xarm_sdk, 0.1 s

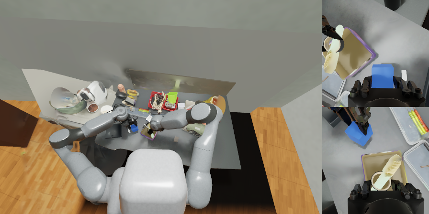R 402 20 107, 9 20 -98, 82 -57 -4, 47. L 433 165 102, -2 -18 -98, -36 92 -17, 49. Camera 42 -46 1295, 44 -1 -90, 2 -100 2
right.set_servo_cartesian([402.4, 20.0, 106.7, -177.9, -12.5, 54.9])
right.set_gripper_position(446)
left.set_servo_cartesian([433.4, 165.4, 102.0, -170.4, -4.6, -159.7])
left.set_gripper_position(470)

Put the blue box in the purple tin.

right.set_servo_cartesian([406.6, 25.4, 107.5, -178.0, -13.3, 54.5])
right.set_gripper_position(19)
left.set_servo_cartesian([441.0, 164.5, 106.2, -168.1, -4.3, -168.3])
left.set_gripper_position(68)
